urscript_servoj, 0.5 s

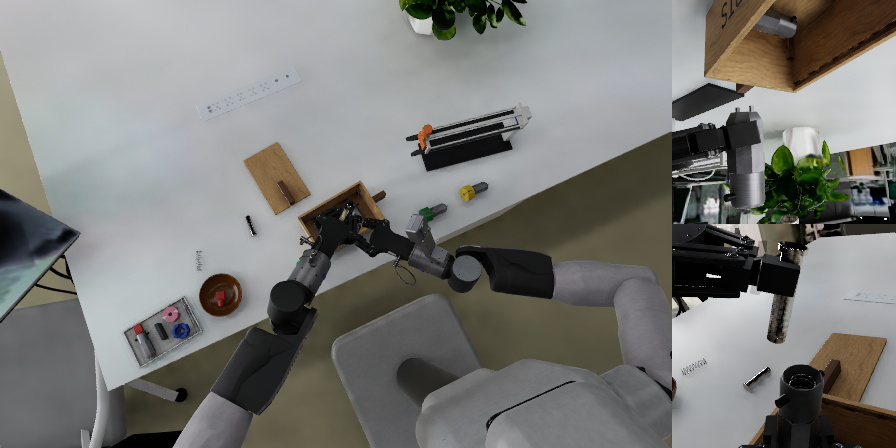R joints 21 38 -65 -106 51 -4 -19, 449 46 156, 75 64 -18, 60 -76 -23, 25. L joints -83 63 101 -112 102 -11 0, 477 58 251, 56 -71 -43, 79 62 2, 10. Camera 283 172 1120, 20 -9 -98, -41 -91 0
servoj([0.3713, 0.6641, -1.1269, -1.8424, 0.8900, -0.0705, -0.3360]) # right
rq_move(165) # right
servoj([-1.4404, 1.0977, 1.7558, -1.9624, 1.7776, -0.1969, 0.0068]) # left
rq_move(217) # left

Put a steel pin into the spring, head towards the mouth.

rq_move(213) # right
servoj([-1.3467, 1.1048, 1.7574, -2.0144, 1.8241, 0.0260, -0.0631]) # left
rq_move(255) # left
